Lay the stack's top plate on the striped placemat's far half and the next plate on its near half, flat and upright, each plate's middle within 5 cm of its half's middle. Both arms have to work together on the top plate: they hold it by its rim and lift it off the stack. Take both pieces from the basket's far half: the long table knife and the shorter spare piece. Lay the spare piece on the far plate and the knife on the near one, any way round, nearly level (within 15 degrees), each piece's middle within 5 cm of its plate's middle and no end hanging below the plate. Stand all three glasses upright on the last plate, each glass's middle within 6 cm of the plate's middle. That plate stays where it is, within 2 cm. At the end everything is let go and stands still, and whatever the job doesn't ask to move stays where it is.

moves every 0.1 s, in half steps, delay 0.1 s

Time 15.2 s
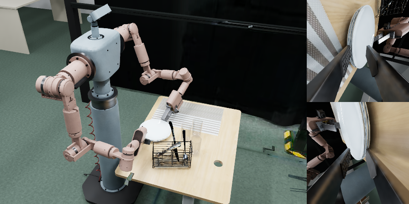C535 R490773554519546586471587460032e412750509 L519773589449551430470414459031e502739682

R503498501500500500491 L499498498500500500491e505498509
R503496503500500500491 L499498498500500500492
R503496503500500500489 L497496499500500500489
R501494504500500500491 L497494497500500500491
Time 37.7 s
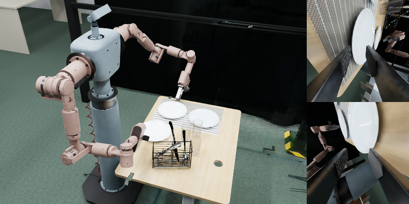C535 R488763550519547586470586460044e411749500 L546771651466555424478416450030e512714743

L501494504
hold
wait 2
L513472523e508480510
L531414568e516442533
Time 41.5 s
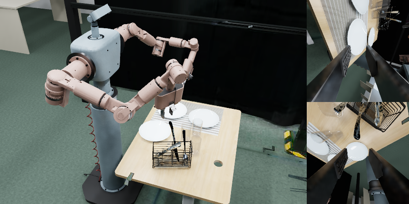C535 R521719532496598519414507449044e475682493 L552755663466555424477417450030e515703749

hold
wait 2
R512504485504506501500e499502490
R529512456514516503500e492504473
R532514446514518503500e491504469
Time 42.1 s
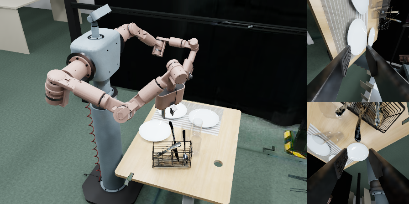C535 R524720528496597524412508453044e475682492 L552755663466555424477417450030e515703749

R516510469507510502500e496502482
R504502492
hold
hold
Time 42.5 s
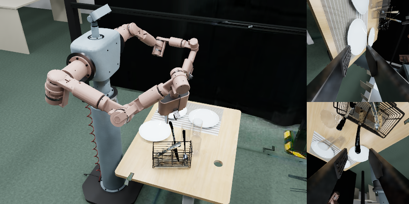C535 R526721524497596527410509457044e474683489 L552755663466555424477417450030e515703749

hold
R504510499
R509520497
R509522495
R504524499
R501526504
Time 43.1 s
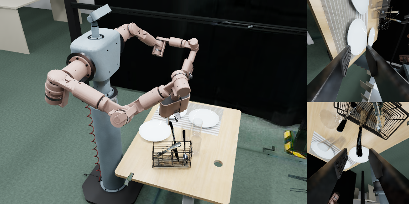C535 R527725524497596527410509457044e473684489 L552755663466555424477417450030e515703749

R500526506
R498522507
R498520507
R499520504
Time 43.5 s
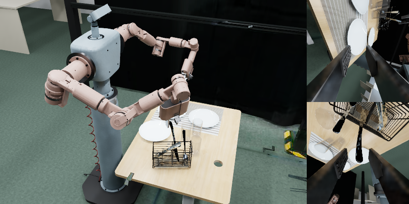C535 R527730525497596527410509457044e473687489 L552755663466555424477417450030e515703749

R499518504
R499516503
R499512503
R499506503500500500460
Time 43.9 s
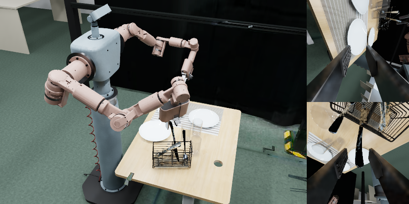C535 R527733526497596527410509457044e472689490 L552755663466555424477417450030e515703749

R500502500500500500460
R500500500500500500480
R500500500500500500487
R500500500500500500487
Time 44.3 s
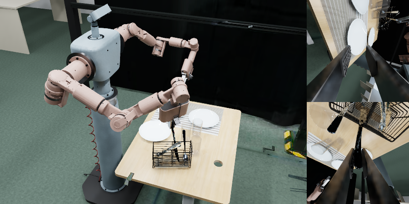C535 R527733526497596527410509457014e472689490 L552755663466555424477417450030e515703749

R500500500500500500487
R501488502
R500476506
R501472508
R501470508
R500480506
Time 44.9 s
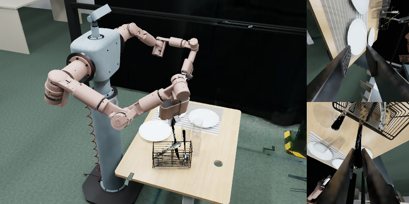C535 R527729527497596527410509457014e473687490 L552755663466555424477417450030e515703749

R501492502
hold
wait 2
R504456522493502498490e513468523
R502360565479504488490e533400569
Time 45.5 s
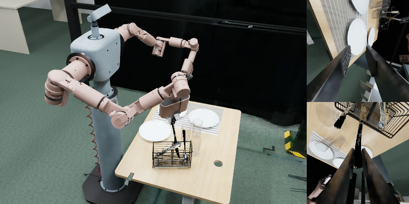C535 R527725528497597525409508459014e475680495 L552755663466555424477417450030e515703749

R490290601467504480490e537350608
R481322590472502480490e521370599
R488416545485498488490e505438549
R497482510
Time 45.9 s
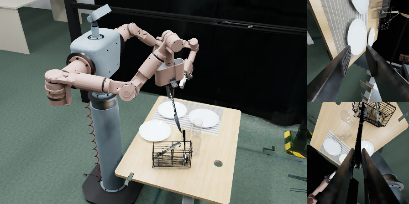C535 R525693544509599508410511459014e479663508 L552755663466555424477417450030e515703749

hold
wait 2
R504504501499498498490e500502500
R517514505498494494490e500508500
R533528509493486487490e500514500
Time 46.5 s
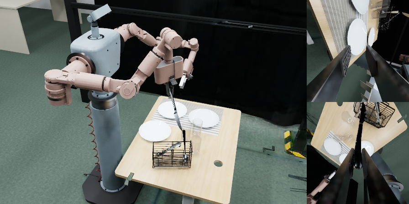C535 R526694544510599507411512457014e479662509 L552755663466555424477417450030e515703749

R548542515489478481490e499522498
R559552521486470478490e499528498
R565562528482462474490e497534497
R569570537479456471490e496540495
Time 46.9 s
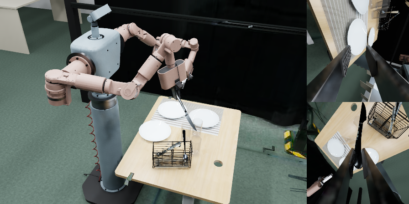C535 R539704548526597501425521437014e479668508 L552755663466555424477417450030e515703749

R566578548477448470490e494544496
R558584562477442470490e494546494
R545590577475436471490e491548493
R528596590475430473490e490548491
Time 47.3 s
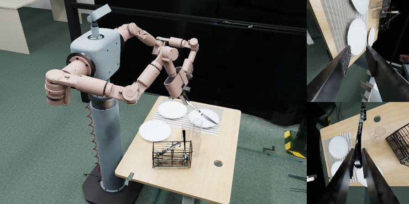C535 R552721560547588501464520409014e477677507 L552755663466555424477417450030e515703749

R507600602476426475490e490548489
R483604608479426476490e488546490
R461606610482426479490e488544490
R439606609483428483490e488540490
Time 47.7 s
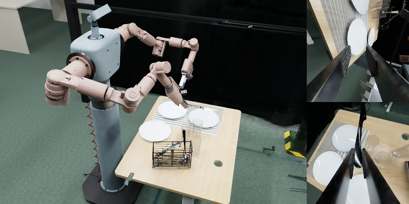C535 R550742583558580517522505402014e475686505 L552755663466555424477417450030e515703749

R421602605486432484490e487536494
R408594594489436487490e488534491
R402584582492440490490e488530491
R405572566495450493490e491524493
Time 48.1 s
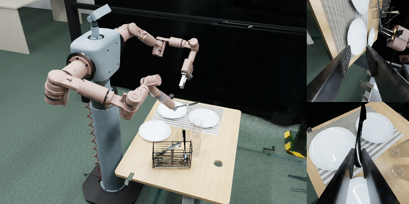C535 R532761603553576537564493424014e473692503 L552755663466555424477417450030e515703749

R416558551498460494490e492518494
R434540536499472496490e494514496
R461524520499484498490e497508499
R484510508500494500490e499504498
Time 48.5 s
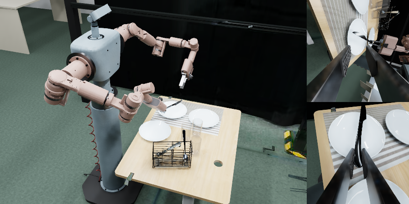C535 R519770610546575547579490439014e471696502 L552755663466555424477417450030e515703749

R496502501
hold
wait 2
R503506501
R508514504
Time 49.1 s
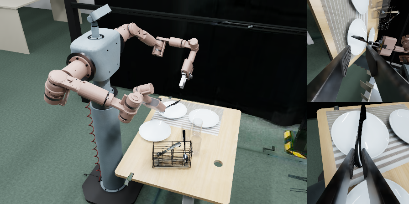C535 R519770611546575547579490440014e471696502 L552755663466555424477417450030e515703749

R507514502
R503514501
R500514500e489526500
R498510501e489526498
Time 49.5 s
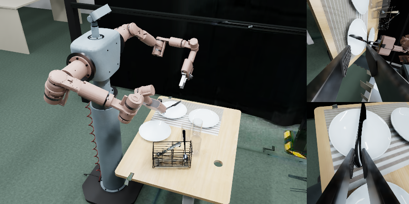C535 R519773611545575548580490440014e470698503 L552755663466555424477417450030e515703749

R500504500502500499517
R500500500500500500517
R501500497500500500509
hold
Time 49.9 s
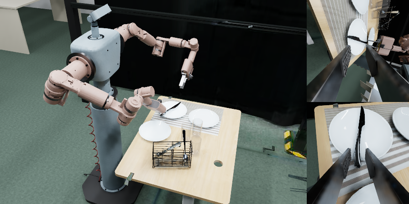C535 R519774611546575548580490440030e469701503 L552755663466555424477417450030e515703749

hold
hold
R497488499500500500526
R497478497500500500526
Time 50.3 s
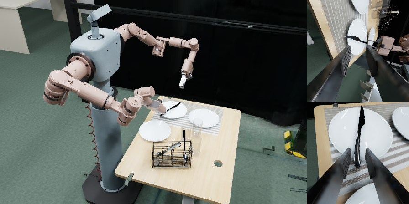C535 R519773612545575548580490441047e469700503 L552755663466555424477417450030e515703749

R499484498500500500509
R499482496500500500527
R496476495500500500527
R499482498500500500509e497504497
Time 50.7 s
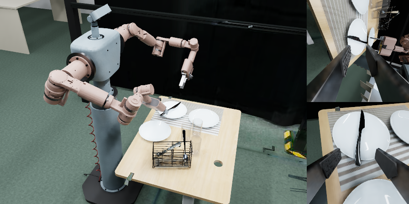C535 R518769611545575548580490441081e470699502 L552755663466555424477417450030e515703749

R502492499e496512499
hold
hold
hold
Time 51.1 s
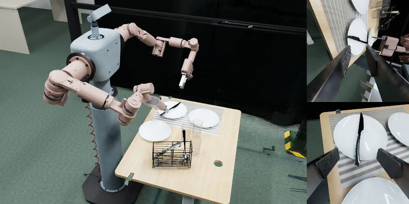C535 R518768611545575548580490440081e470698501 L552755663466555424477417450030e515703749

hold
R530490483500508500500e501496497
R609462437500524500500e505484490
R686428380499544503500e510468481
R716398333504556505500e515454476
R692388323510554509500e513450472
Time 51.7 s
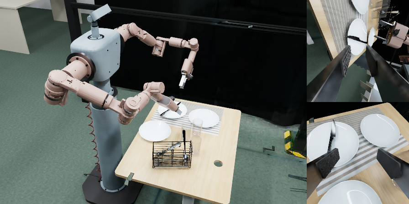C535 R550755590555576535561492422081e471694499 L552755663466555424477417450030e515703749

R644400340512544510500e510456475
R584430398511528507500e507470483
R532470459505512502500e503486490
R506494492
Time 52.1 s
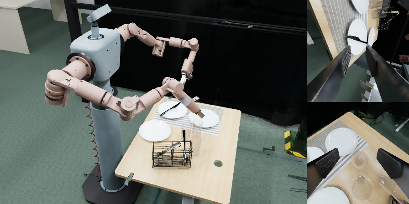C535 R571740567558577527543499410082e473687495 L552755663466555424477417450030e515703749

hold
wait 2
R502512499
R506524500
R506530500
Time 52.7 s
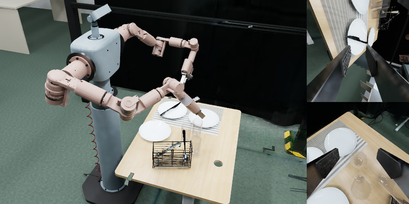C535 R571743566558577527543500410082e473688495 L552755663466555424477417450030e515703749

R507528502
R504520501
R503522501
R500526500
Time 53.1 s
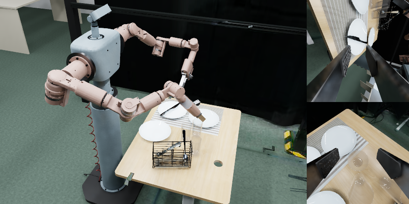C535 R572747567558577527543500410082e472690496 L552755663466555424477417450030e515703749

R500530500
R500530500
R498530501
R498528501
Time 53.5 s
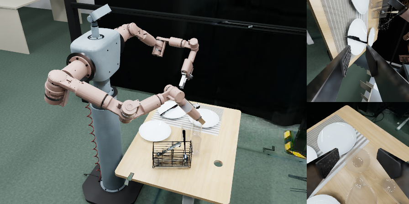C535 R572753566558577527543500410082e472693497 L552755663466555424477417450030e515703749

R500528500
R500524500
R498518501
R499510503501500502460
